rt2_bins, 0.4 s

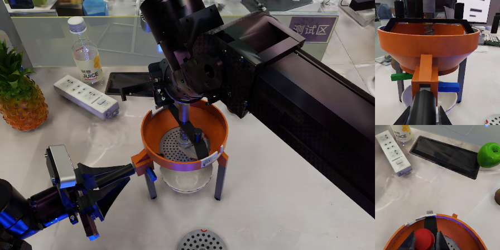R 452 -5 261, 68 24 -69, 32 -95 -1, 17. L 364 87 126, 48 -88 4, -88 -48 0, 20. Camera 71 -26 604, 65 -1 -76, -1 -100 0

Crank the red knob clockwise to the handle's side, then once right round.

0 130 110 128 128 128 128 255 129 129 128 128 128 130 255
